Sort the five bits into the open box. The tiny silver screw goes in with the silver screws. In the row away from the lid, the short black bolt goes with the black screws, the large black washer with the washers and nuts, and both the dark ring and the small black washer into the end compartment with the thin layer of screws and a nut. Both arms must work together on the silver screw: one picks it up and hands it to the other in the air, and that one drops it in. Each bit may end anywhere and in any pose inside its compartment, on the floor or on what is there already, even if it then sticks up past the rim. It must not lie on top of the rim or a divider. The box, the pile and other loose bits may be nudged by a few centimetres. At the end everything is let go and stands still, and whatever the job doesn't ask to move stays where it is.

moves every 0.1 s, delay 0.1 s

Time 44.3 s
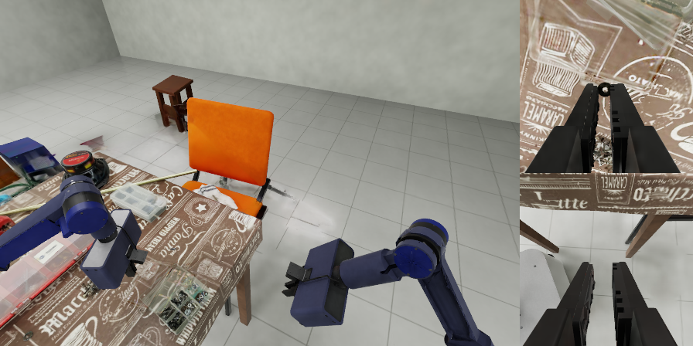C541 R512639313448582522540501592010e597633246 L424650326501600500505500400006e364604269 E500540

L562499486500495500500
L562499486500495500500
L556500488500496500500
L549501489500497500500
L535507492500497500500e530507499
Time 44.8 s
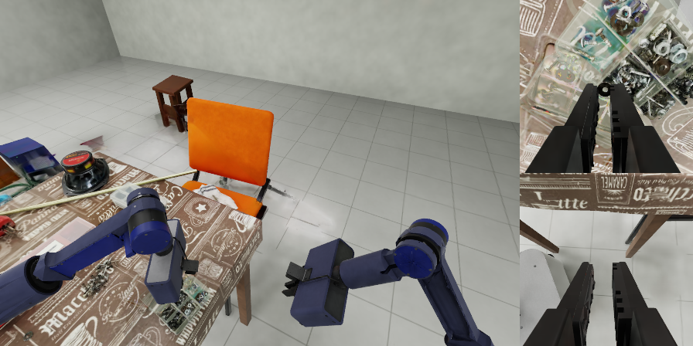C541 R512639313448582522540501592010e597633246 L454651319501600499515499401006e384607273 E500540

L523513495500497500500e521509495
L511513497
L503509499
L501504500
L500501500
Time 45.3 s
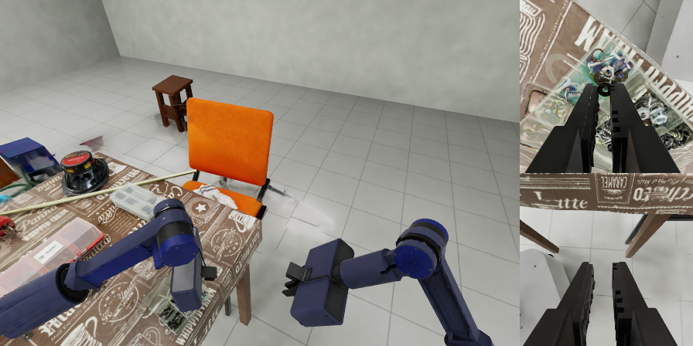C541 R512639313448582522540501592010e597633246 L460655318500600499518499402006e391609273 E500540

hold
hold
L500501500500500500521
L500500500500500500521
L500500500500500500512
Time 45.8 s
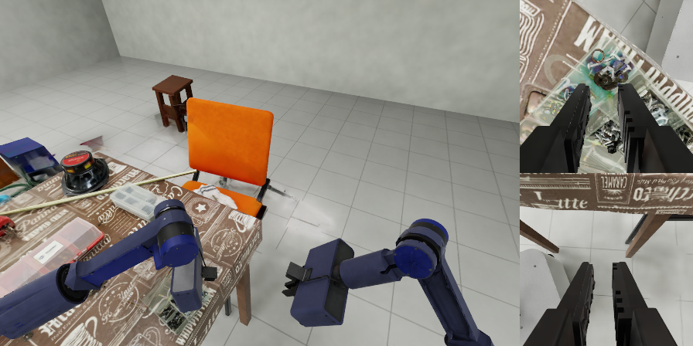C541 R512639313448582522540501592010e597633246 L460655318500600499518499402026e391609272 E500540

hold
hold
hold
L497496499
L494492498500499500500
L481490495500498500500
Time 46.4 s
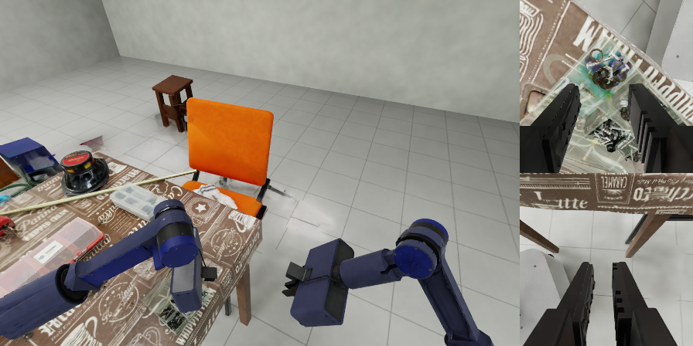C541 R512639313448582522540501592010e597633246 L459654317500600500518500402026e388610271 E500540

L469489493500497500500
L454494490500495500500
L445500488500495500500
L441503487500495500500
L441503486500494500500
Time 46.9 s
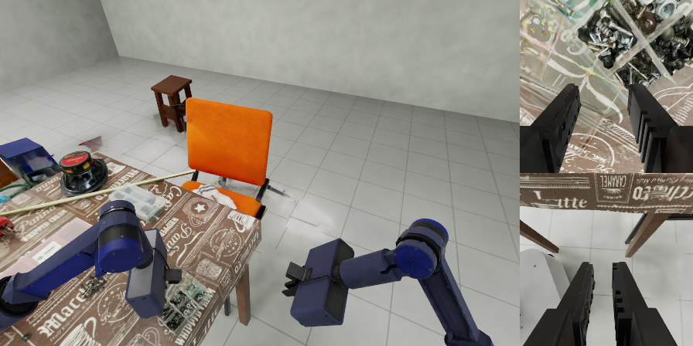C541 R512639313448582522540501592010e597633246 L435651312501600500525500403026e371612264 E500540

L441503486500494500500
L441503486500495500500
L440503486499495500500
L441502486499494500500
L441502486500494501500
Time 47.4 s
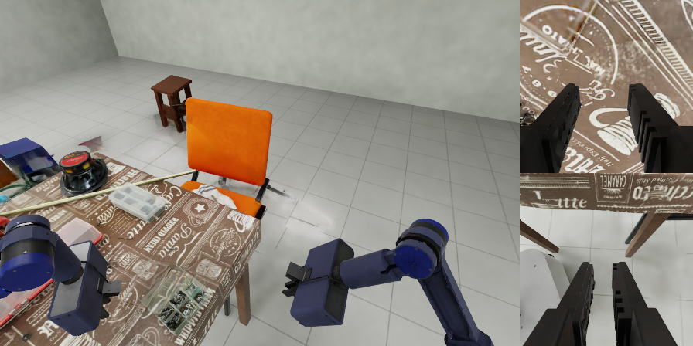C541 R512639313448582522540501592010e597633246 L404652305501600500535499406026e348613248 E500540

L441503486500495501500
L441503486500495500500
L441502486500494500500
L447504487500495500500
L453507488500496500500e479493467
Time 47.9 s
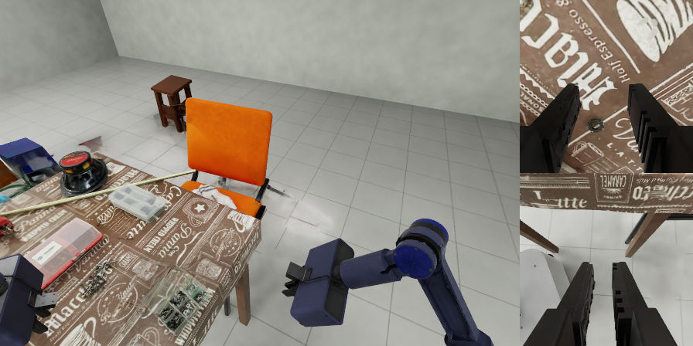C541 R512639313448582522540501592010e597633246 L375653298501600500543500410026e331609230 E500540

L469514492e490499476
L485521495
L495517497
L499511499
L500505500
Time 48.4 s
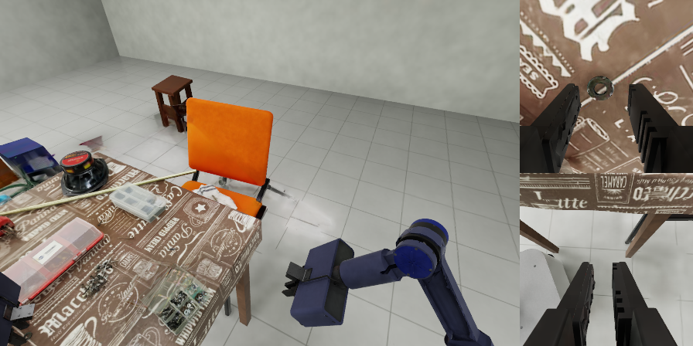C541 R512639313448582522540501592010e597633246 L366660296501600500545500411026e327608221 E500540

hold
hold
hold
L499503501
L498507502499500501500
L498508501
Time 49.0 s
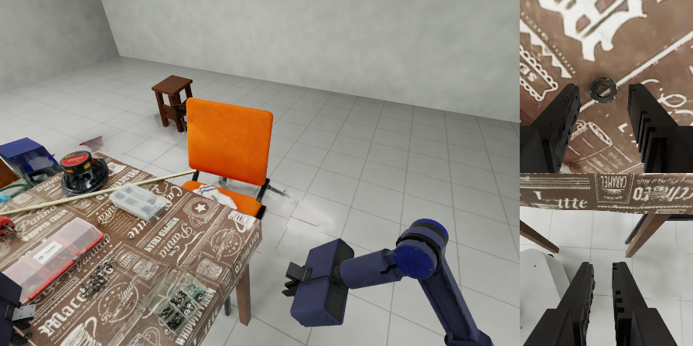C541 R512639313448582522540501592010e597633246 L366662296501600499545499411026e327609221 E500540

L499507500
L500505500
L500503500
hold
hold
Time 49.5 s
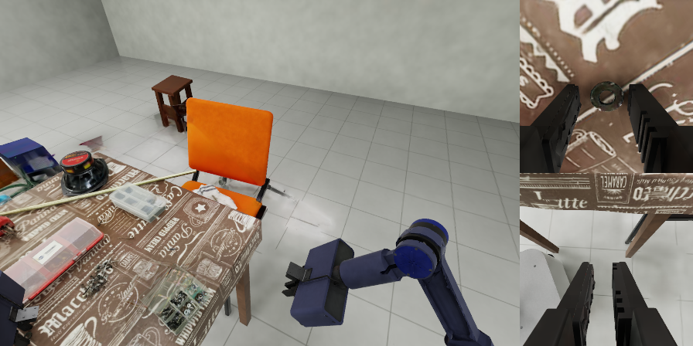C541 R512639313448582522540501592010e597633246 L365664296500600499545499411026e327609221 E500540

hold
hold
L500500500500500500483
L500500500500500500483
L500500500500500500491
L500500500500500500494
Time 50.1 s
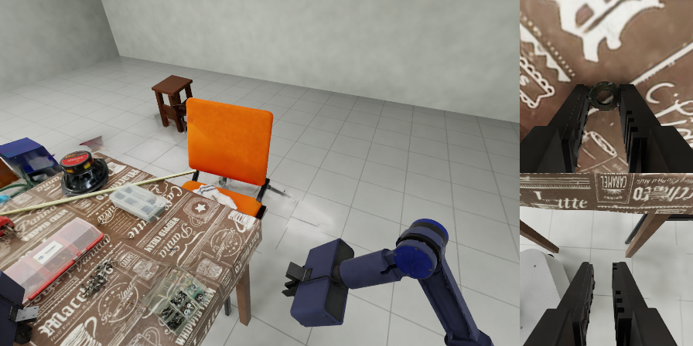C541 R512639313448582522540501592010e597633246 L365664296500600499545499411016e327609221 E500540

L500500500500501500494
L500500500500500500494
L500495500
L500489500
L503477501
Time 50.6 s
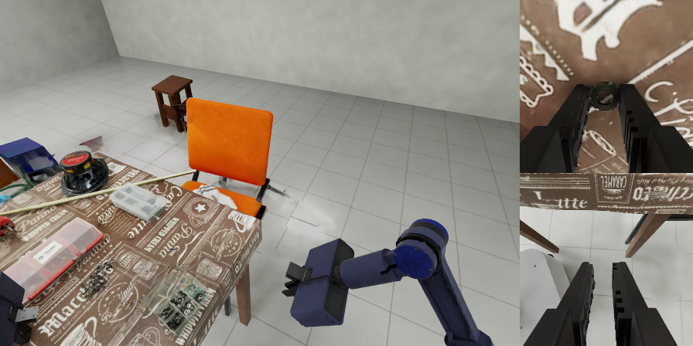C541 R512639313448582522540501592010e597633246 L365663296500600499545499411016e328609222 E500540

L506466501
L528473505501501499504
L549483509501501499490
L560492510500501500504
L561496510
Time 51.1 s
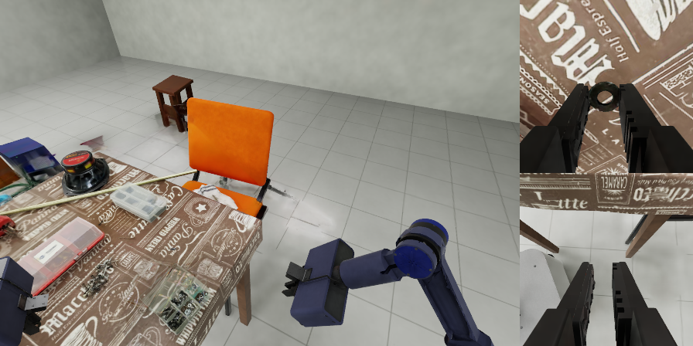C541 R512639313448582522540501592010e597633246 L379652298501600499545499411016e333611232 E500540

L561498510500501500490
L561498510
L561498509501501499504
L561498509
L561498509500500500490
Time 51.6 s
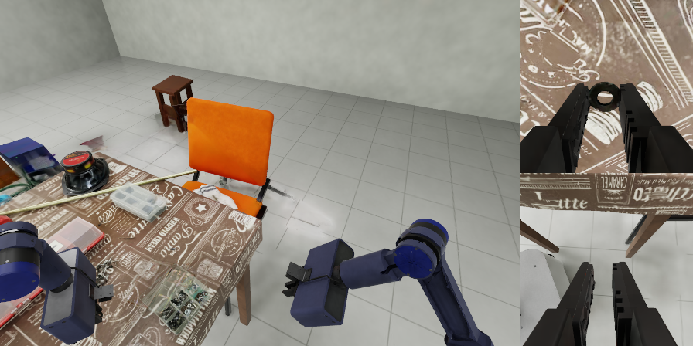C541 R512639313448582522540501592010e597633246 L411651302501600499544499410016e354616250 E500540

L561498510500500500504
L561498510
L561498509501501499490
L556498508e539491522
L549499507500501500504e535490519
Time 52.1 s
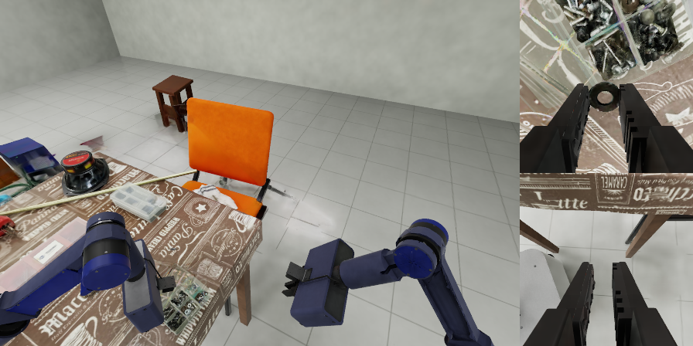C541 R512639313448582522540501592010e597633246 L445651308501600500545499411016e378616263 E500540

L534506505
L523513503
L510512502
L503508500
L500504500
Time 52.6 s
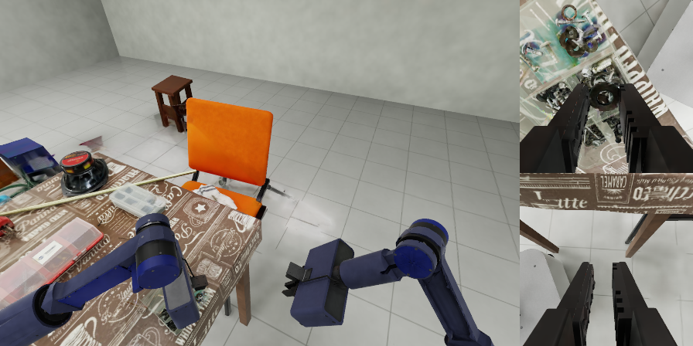C541 R512639313448582522540501592010e597633246 L456655310501600500544499410016e387615267 E500540

hold
hold
hold
L500500500500500500514
L500500500500500500512
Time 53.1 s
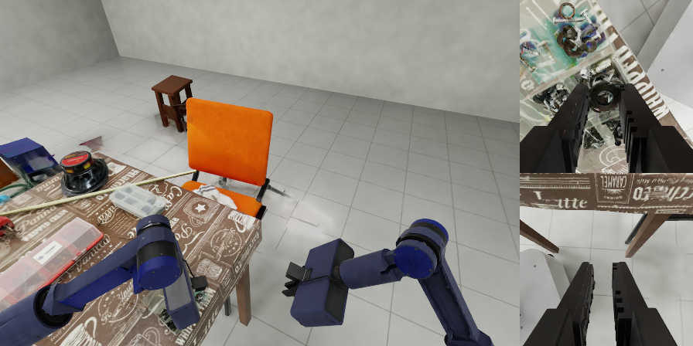C541 R512639313448582522540501592010e597633246 L456655309501600500544499410022e387615267 E500540

L500500500500500500506
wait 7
L500495500
L500491500
L498479499
L495469498
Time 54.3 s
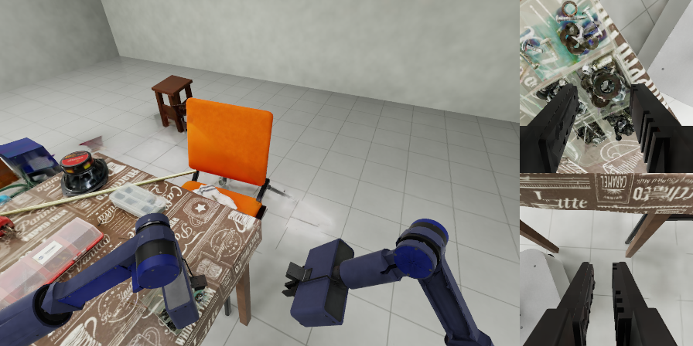C541 R512639313448582522540501592010e597633246 L455651309501600499544499410028e387614268 E500540

L492472497
L490477495
L492486496
L495492499e490491506
L498496500e491492506
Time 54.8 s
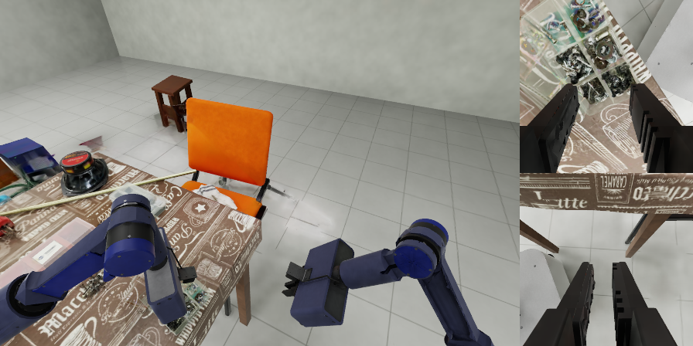C541 R512639313448582522540501592010e597633246 L452641307501600499544499410028e386611270 E500540

L498498501
hold
hold
hold
hold
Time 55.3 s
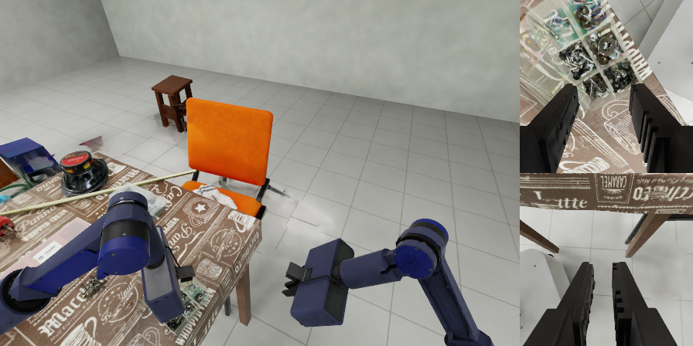C541 R512639313448582522540501592010e597633246 L451640308501600500544499410028e384609271 E500540

hold
hold
hold
hold
hold
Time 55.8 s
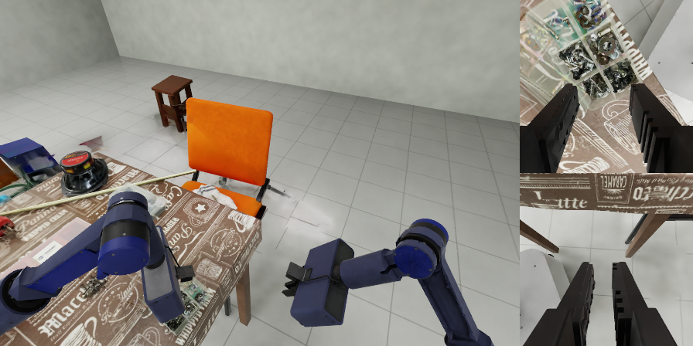C541 R512639313448582522540501592010e597633246 L451640308501600500544499410028e384609271 E500540

hold
hold
hold
hold
hold
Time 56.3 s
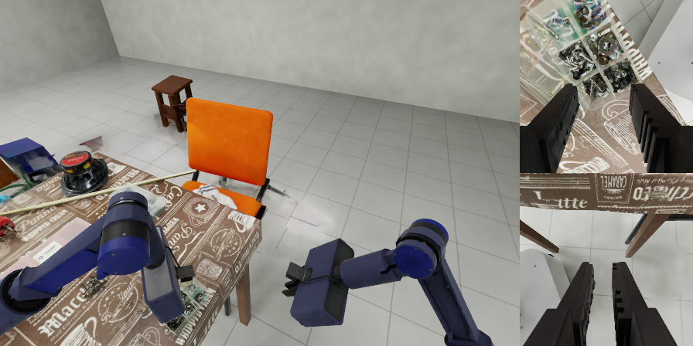C541 R512639313448582522540501592010e597633246 L451640308501600500544499410028e384609271 E500540

done
